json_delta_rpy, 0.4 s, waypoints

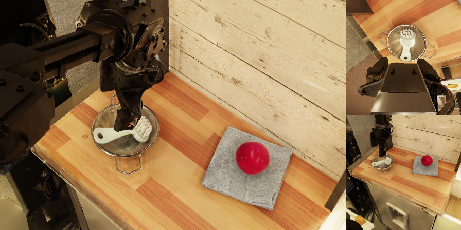R 297 134 100, -10 26 -96, -48 -86 -18, 55. Camera 39 -183 610, 46 39 -80, 65 -76 0

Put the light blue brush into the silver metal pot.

{"arm": {"position": {"x": 0.1, "y": -0.6, "z": 1.6}, "rotation": {"roll": -0.2, "pitch": -0.2, "yaw": -0.1}, "grip": 1.00}}
